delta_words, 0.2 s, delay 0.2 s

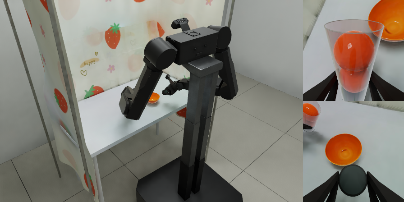R 103 990 1577, -68 61 40, 51 0 86, 47. L -126 1017 1543, 12 67 73, 77 40 -49, 46. Base. Camera 1104, 0 56 83, 100 0 0

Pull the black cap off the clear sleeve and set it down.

R right 34 down 27 away 5 cw 4 close 46 L right 6 up 1 away 4 tipnear 4 cw 2 tipleft 7 close 46 B500500500
